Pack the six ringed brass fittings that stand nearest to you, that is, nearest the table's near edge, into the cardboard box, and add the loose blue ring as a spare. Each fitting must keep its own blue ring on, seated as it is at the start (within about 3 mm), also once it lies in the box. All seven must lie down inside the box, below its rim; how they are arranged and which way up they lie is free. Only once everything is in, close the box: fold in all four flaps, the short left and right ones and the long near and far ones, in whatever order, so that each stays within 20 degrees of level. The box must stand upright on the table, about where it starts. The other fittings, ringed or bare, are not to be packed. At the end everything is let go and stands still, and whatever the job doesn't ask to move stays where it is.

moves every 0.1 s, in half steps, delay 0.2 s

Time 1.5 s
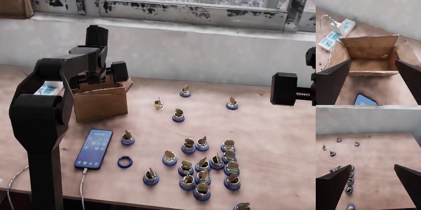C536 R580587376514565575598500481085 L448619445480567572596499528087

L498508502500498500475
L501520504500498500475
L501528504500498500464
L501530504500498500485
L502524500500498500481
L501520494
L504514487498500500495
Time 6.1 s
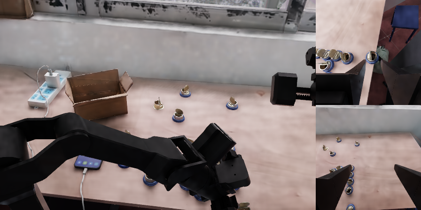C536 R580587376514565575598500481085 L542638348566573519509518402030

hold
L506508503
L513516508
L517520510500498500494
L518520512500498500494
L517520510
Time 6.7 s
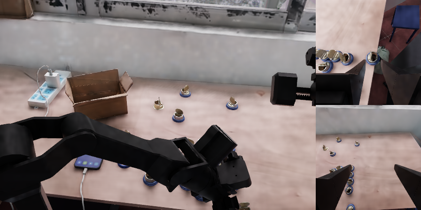C536 R580587376514565575598500481085 L544640349566573519509518402027

L517520508
L519520508
L519520506
L512512502
L504504501
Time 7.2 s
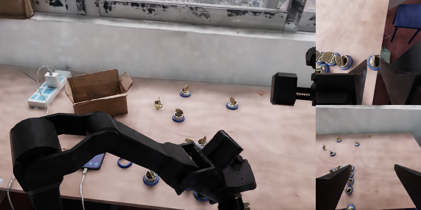C536 R580587376514565575598500481085 L548645351565573520509518402024

L500500502500498500477
L500500500500500500477
L500502498498500500491
hold
hold
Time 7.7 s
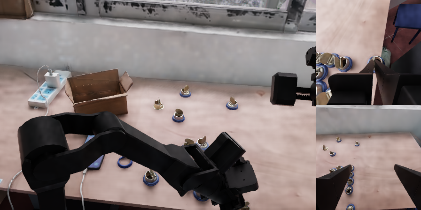C536 R580587376514565575598500481085 L549646351565573520510518402001

hold
L500470500
L498440500
L482424504500496500500
L469424506498492498500
L455436510496488499500
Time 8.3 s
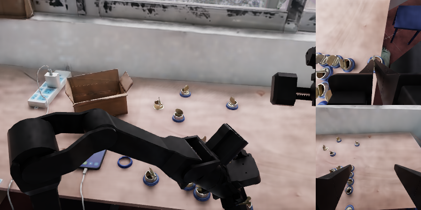C536 R580587376514565575598500481085 L548637351565573520511518402001

L447444511494484499500
L467468508496490501500
L490488503
hold
hold
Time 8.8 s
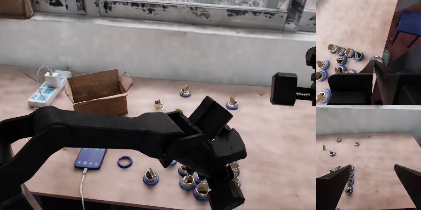C536 R580587376514565575598500481085 L539626353563574524520514403001

hold
L501498504500498500500
L501492524498492498500
L501484552496482499500
L496478581492472499500
L491472606490464499500
L480468628490458497500
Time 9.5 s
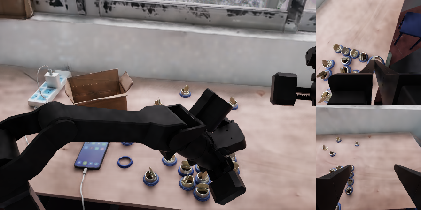C536 R580587376514565575598500481085 L539623362561574528529512405001

L466466643490454497500
L448468658489448495500
L430468664487444494500
L410474667487442494500
L390476665487440494500
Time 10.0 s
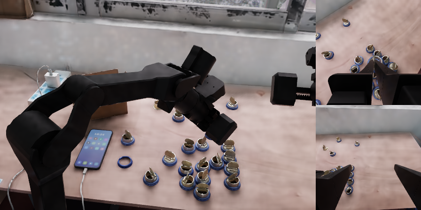C536 R580587376514565575598500481085 L529616399548576544566502425001

L371480658489438491500
L357484645491440491500
L347490628491442491500
L341494609491446491500
L344498589493450491500
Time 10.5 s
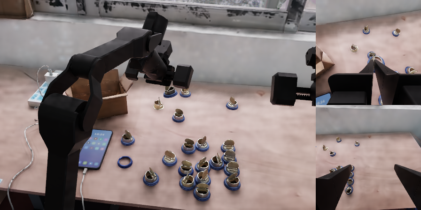C536 R580587376514565575598500481085 L497612437526579556594491468001

L354500571495454491500
L370500553495460493500
L390504536495468495500
L420504522498476496500
L455502512499486496500
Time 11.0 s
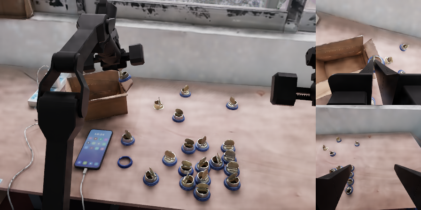C536 R580587376514565575598500481085 L462612453509581558599484506001

L482500504
hold
hold
hold
hold
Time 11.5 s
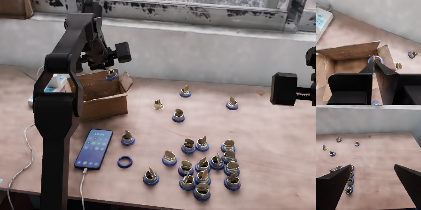C536 R580587376514565575598500481085 L456613455507581559598483513001

L502510500498500500500
L504522501496500501500
L504530501494502499500
L504532501494502499500
L502532502494502499500
L502532502494502501500
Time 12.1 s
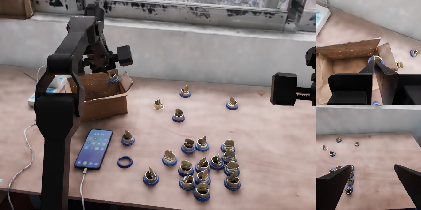C536 R580587376514565575598500481085 L457618455508583556598483512001

L502530502494500501500
L504530499494500499500
L504530499494500499500
L502532502494502499500
L502530502494502499500
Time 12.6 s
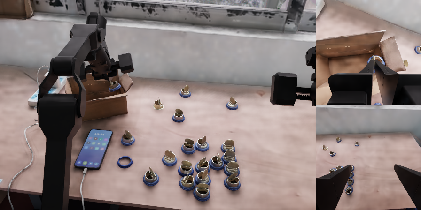C536 R580587376514565575598500481085 L457625455508585552598483512001

L502530502494500499500
L502528502496500501500
L500528500496500501500
L500530500494502501500
L500530502
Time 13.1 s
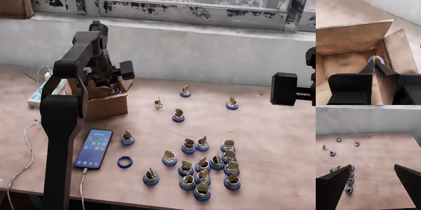C536 R580587376514565575598500481085 L458632455509587548598483512001

L502530502496500499500
L500532500494500499500
L502532500494502499500
L502530502494502501500
L502518502496500501516
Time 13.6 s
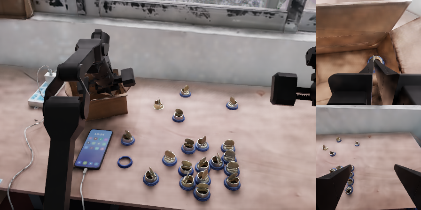C536 R580587376514565575598500481085 L458640455510590543598483512001

L500504500500500500516
L500502498500500500514
hold
hold
hold
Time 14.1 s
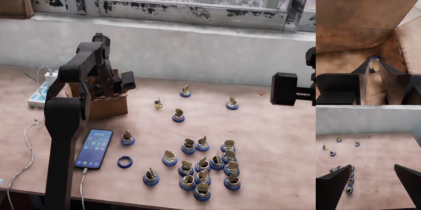C536 R580587376514565575598500481085 L458642455510590543598483512016

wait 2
L499472492
L498442484502500500500
L506424471504506499506
L515424462506512501506
L526438454504518503512
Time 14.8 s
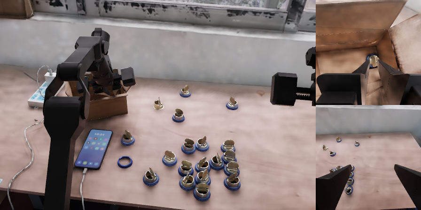C536 R580587376514565575598500481085 L458633452511590543598483511018

L534446451502520504509
L522470469500514502505
L507488489
hold
hold
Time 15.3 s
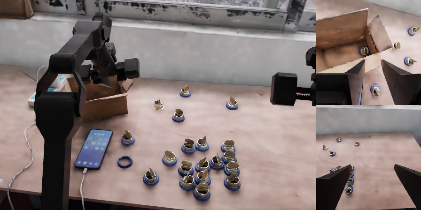C536 R580587376514565575598500481085 L464623444515589543599485498030

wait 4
L508500499500502500500
L525502491502512502500
L550502478502524504500
L574502462505538505500
L590504448507548505500
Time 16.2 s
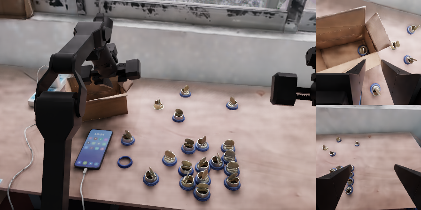C536 R580587376514565575598500481085 L468623442517589543599486491030

L604510434509556507500
L610512417511564507500
L612514401513570506500
L608518385515572506500
L601524374517574506500
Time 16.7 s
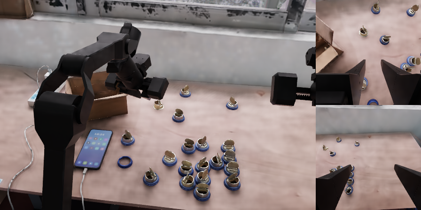C536 R580587376514565575598500481085 L494625424533587536582492443030

L592526365517574506500
L577530361519574504500
L561532361518570502500
L547534367518566500500
L533530379516558500500
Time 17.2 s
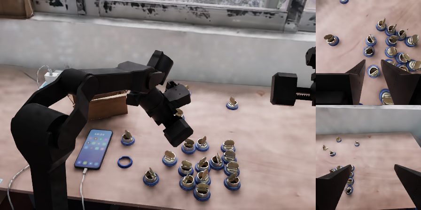C536 R580587376514565575598500481085 L515632391550584522532506405030

L522528392514552498500
L513524412512542498500
L508520434510530499500
L505510461508518497500
L500502486504506498500
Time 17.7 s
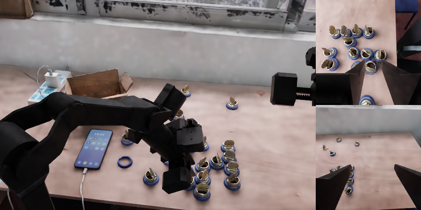C536 R580587376514565575598500481085 L521638366558581509491517402030

hold
hold
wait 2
L506506499
L512514500
L514520500500498500500
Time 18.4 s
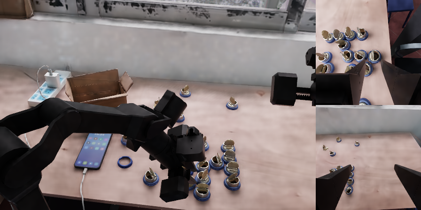C536 R580587376514565575598500481085 L521639364559580509489519402030

L514520500
L514520502498496500495
L514520500498496500495
L514520500
L514520500
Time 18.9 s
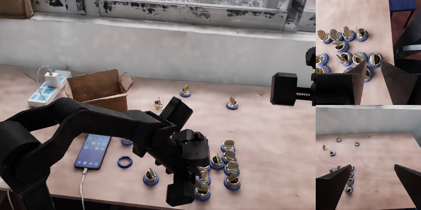C536 R580587376514565575598500481085 L524643365559580510491518402022

L508512501
L504506499
L500502500500498500476
L500500500500498500476
L500500500500500500490
